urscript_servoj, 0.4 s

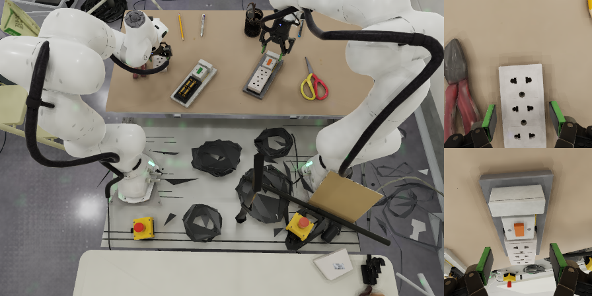R joints 4 8 15 -116 17 108 45, 449 -180 85, -36 20 -91, -49 -87 0, 72. L joints 4 -6 -13 -152 14 164 -28, 487 326 25, 31 2 -95, 9 -100 0, 69. Camera -315 11 987, 35 2 -94, 1 -100 -2
servoj([0.0702, 0.1474, 0.2676, -2.0329, 0.2884, 1.8828, 0.7902]) # right
rq_move(33) # right
servoj([0.0621, -0.1094, -0.2299, -2.6593, 0.2365, 2.8651, -0.4870]) # left
rq_move(40) # left

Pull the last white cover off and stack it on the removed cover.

rq_move(34) # right
servoj([-0.0347, -0.2705, -0.2696, -2.5945, 0.1176, 2.6327, -0.4964]) # left
